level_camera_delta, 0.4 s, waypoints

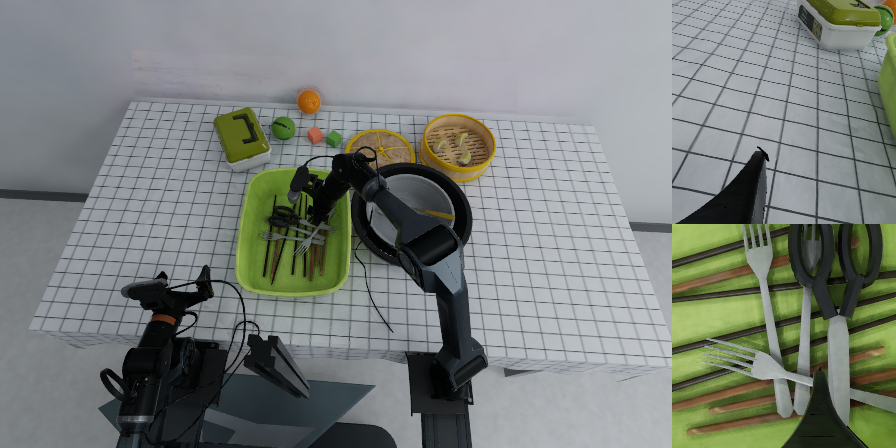R -47 824 477, -35 94 4, 28 6 96, 43. L -339 790 292, -1 37 93, 98 -19 9, 100. Camera 908, 1 88 47, 100 -1 0

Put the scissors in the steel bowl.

R479552498496500498501
